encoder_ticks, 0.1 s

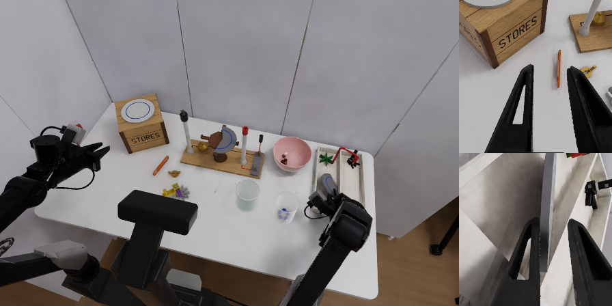R joints -23 124 -27 -74 26 -71, 427 -438 47, 92 6 -38, 36 -47 80, 19. L joints -1 63 -48 9 -8 3, 283 299 277, 89 -17 -42, -18 -98 1, 28. Camera -138 -195 965, 57 14 -81, 24 -97 0
1781,3460,1738,1206,2340,1236,19,2037,2764,1498,2148,1953,2081,28

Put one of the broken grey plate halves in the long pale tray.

1760,3413,1787,1207,2359,1226,20,2037,2764,1498,2148,1953,2081,29
